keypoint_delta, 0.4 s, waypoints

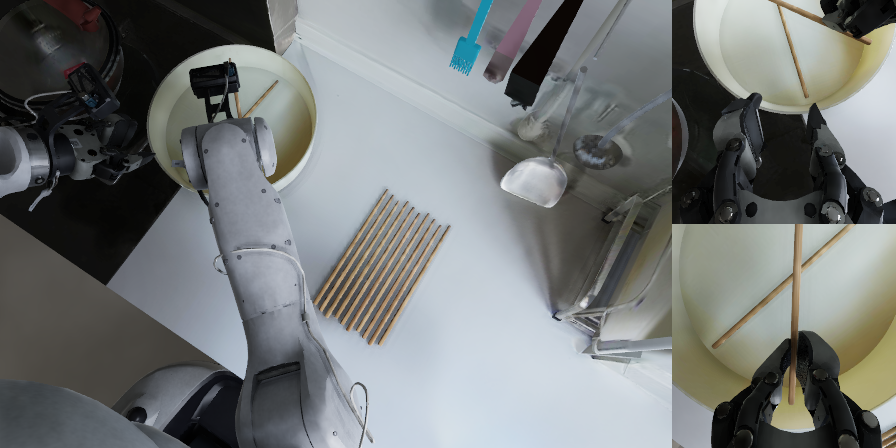R -154 776 371, -11 87 48, 98 1 22, 5. L -304 713 337, 58 68 44, 61 0 -80, 39. Camera 852, 0 96 28, 100 0 0

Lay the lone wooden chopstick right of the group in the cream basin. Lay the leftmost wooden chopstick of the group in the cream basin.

R500514503506503498497503496 L486498494506497497502496506
